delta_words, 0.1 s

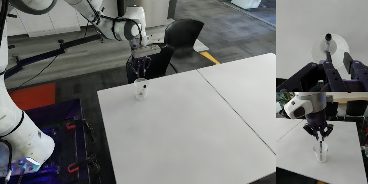R 18 588 705, 9 98 -20, -93 1 -37, 27. Camera 771, 0 72 69, 100 0 0

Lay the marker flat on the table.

R right 2 down 11 away 16 tipnear 4 cw 1 tipright 2 close 1
